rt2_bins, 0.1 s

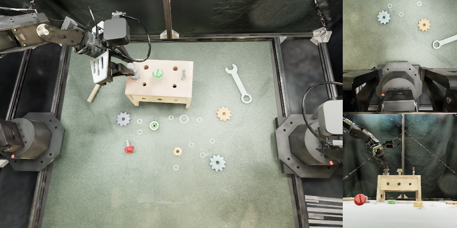R 2 -336 258, 1 20 -98, 100 0 1, 58. L 200 99 184, 9 -56 -82, 99 15 1, 30. Camera -58 -45 645, 25 5 -97, 2 -100 -5

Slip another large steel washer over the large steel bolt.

0 128 128 128 128 128 128 2 128 127 126 135 129 129 170
